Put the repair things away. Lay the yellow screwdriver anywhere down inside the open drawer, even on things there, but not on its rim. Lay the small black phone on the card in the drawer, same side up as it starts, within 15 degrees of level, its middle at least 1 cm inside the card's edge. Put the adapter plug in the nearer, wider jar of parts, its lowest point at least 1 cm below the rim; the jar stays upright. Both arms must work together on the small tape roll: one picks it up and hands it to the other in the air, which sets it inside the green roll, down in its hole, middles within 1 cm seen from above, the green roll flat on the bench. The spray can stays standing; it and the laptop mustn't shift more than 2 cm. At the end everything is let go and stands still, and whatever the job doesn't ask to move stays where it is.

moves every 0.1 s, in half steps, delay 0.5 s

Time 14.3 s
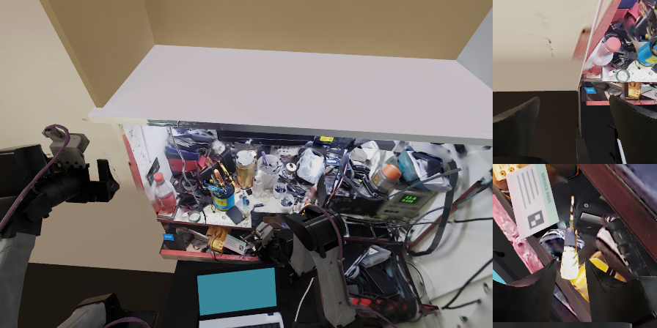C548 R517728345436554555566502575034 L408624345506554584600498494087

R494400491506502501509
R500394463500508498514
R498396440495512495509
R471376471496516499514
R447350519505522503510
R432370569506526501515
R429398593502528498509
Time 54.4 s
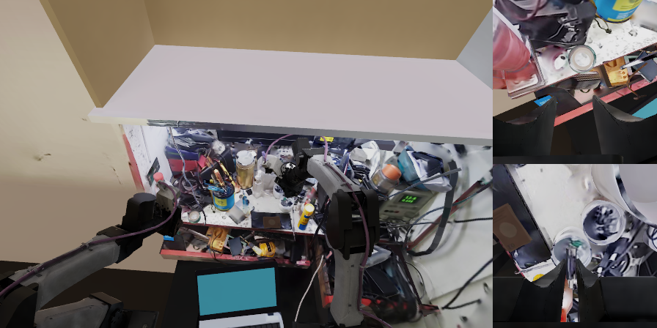C548 R544687381464592518541498591013 L445684351536561571590497457045

R499528506
R501528504
R501520506
R500506508
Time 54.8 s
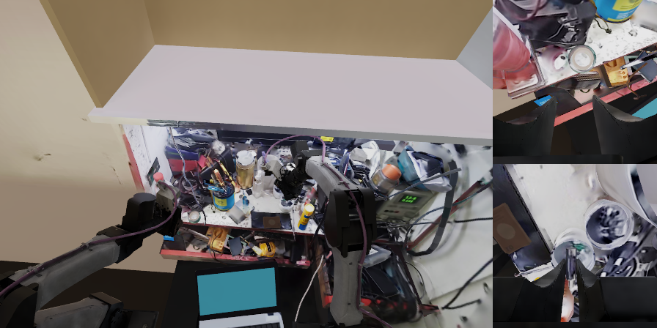C548 R544689380465592516541500591013 L445684351536561571590497457045

R500498508
R501498504
hold
hold
hold
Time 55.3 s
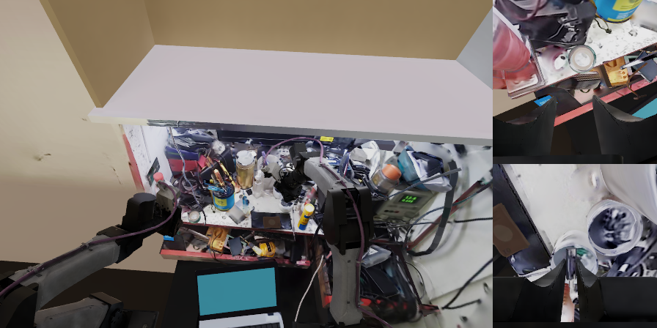C548 R544693380465593513541502591012 L445684351536561571590497457045

R500500500500500500514
R500500500500500500513
R500500498500500500511
hold
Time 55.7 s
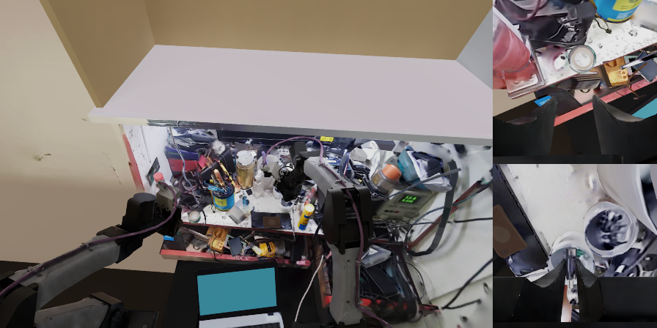C548 R544693381465593514540502591012 L445684351536561571590497457045

hold
hold
R500476498504500499500
R501450496510500500500
R498422481510500500500
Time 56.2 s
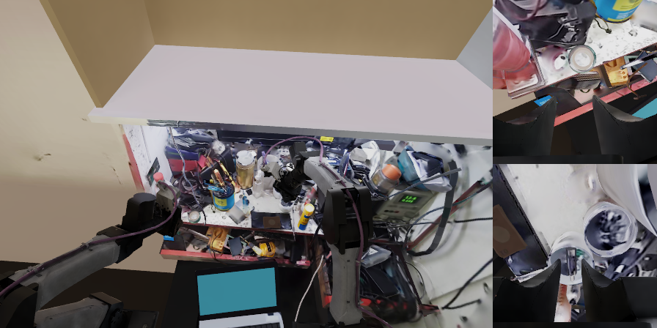C548 R544693381465593514540502592025 L445684351536561571590497457045

R495394466508500500500
R483382454
R470386451504500499500
R461410461502502500500
R457432472502502498500
R473454484
R486466489
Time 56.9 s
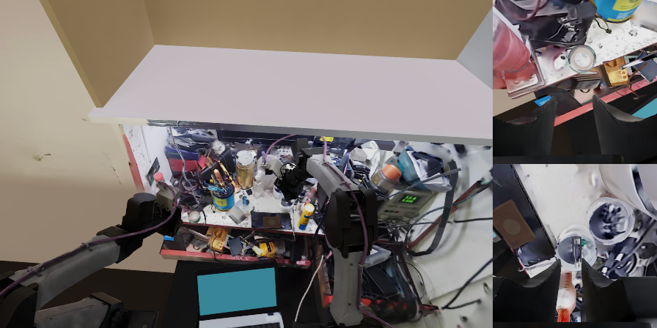C548 R544685378465592514540501592025 L445684351536561571590497457045

R493468492505504497500
R493468492505502497500
R493470494505502497500
R493472494507502497500
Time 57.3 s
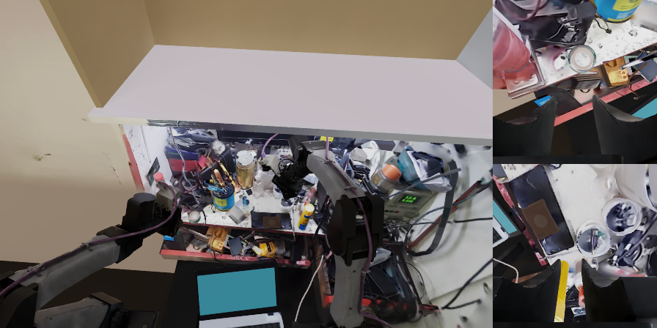C548 R540675372464593512539503592025 L445684351536561571590497457045

R495474495506502499500
R499480496
R500492498
R500506498
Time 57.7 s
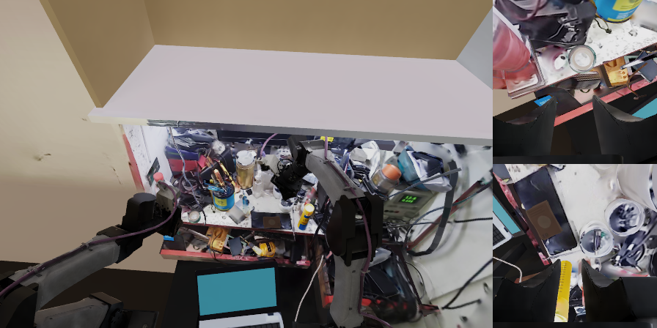C548 R539674372464593512540504592025 L445684351536561571590497457045

R500508498
R498508498
R498508498
R500508498
